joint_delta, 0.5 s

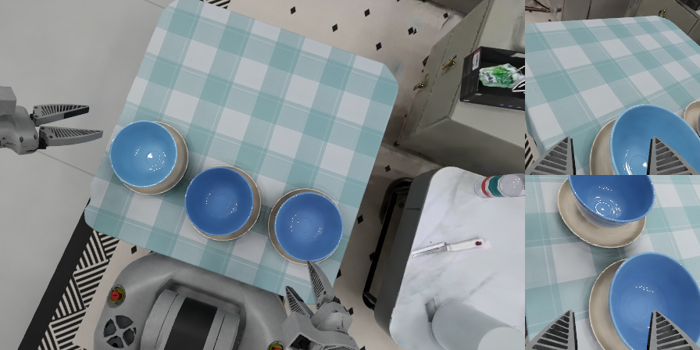R joints -66 -73 22 -151 17 -63 58, 405 -201 176, 39 34 -85, 91 -27 31, 70. L joints 24 73 16 -82 -49 50 -58, 582 368 175, 46 -58 -67, -55 -78 30, 71. Camera 526 -60 976, 9 2 -100, 32 -95 1

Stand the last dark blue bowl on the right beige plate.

done
